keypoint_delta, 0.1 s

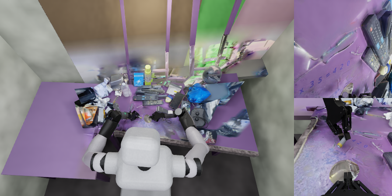R 28 1319 569, -87 48 7, 8 0 100, 0. L -80 1296 570, 61 73 29, 49 -64 59, 13. Camera 1342, 0 87 50, 100 0 0

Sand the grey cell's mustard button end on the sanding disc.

R500501499500499500500499500 L503504504512492486518479515
